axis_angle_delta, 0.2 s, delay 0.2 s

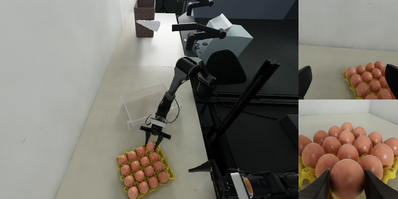R 334 108 66, 29 92 -24, 95 -30 0, 42. L 185 309 224, 99 8 -12, 9 -99 5, 98. Camera 330 399 736, 3 -66 -75, -100 -5 0

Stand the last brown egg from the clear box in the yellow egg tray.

right position: 0.1 0.0 0.1; gripper: 5.7
left position: 0.0 0.0 0.0
